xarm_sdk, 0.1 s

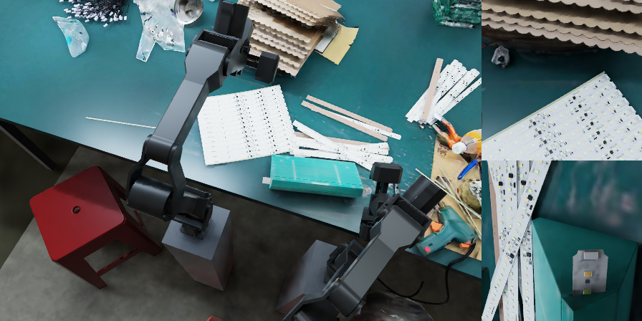R 200 -206 92, 64 16 -75, -73 -16 -66, 86. L 353 183 271, 73 -1 -69, -2 -100 -1, 86. Camera -201 -2 888, 43 15 -89, 33 -94 0
right.set_servo_cartesian([199.7, -206.3, 92.3, -138.7, 0.8, -77.0])
right.set_gripper_position(850)
left.set_servo_cartesian([352.7, 182.7, 271.4, -178.9, -46.5, -1.9])
left.set_gripper_position(849)

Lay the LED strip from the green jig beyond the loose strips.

right.set_servo_cartesian([200.0, -206.6, 92.3, -138.7, 0.7, -77.0])
right.set_gripper_position(839)
left.set_servo_cartesian([352.7, 182.7, 271.4, -178.9, -46.4, -1.9])
